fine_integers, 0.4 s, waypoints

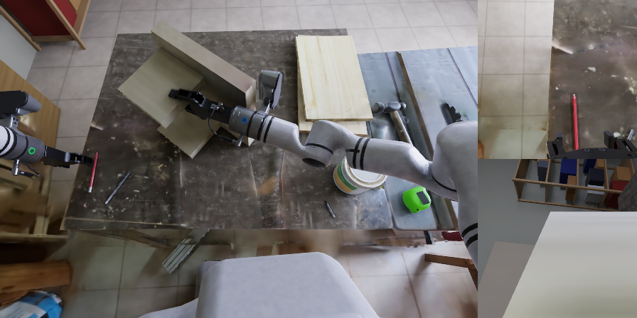R 455 177 232, 39 92 -5, 10 -10 -99, 31. L 358 476 78, 18 0 -98, 5 -100 1, 62. Camera 123 39 677, 38 0 -92, 0 -100 0
45489,17665,23175,-16265,2220,-4120,3119,35788,47609,7836,31183,876,2764,6154

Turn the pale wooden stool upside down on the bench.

45297,17860,25487,-15053,3818,-2394,0,35789,47595,7786,31165,1003,2588,6178
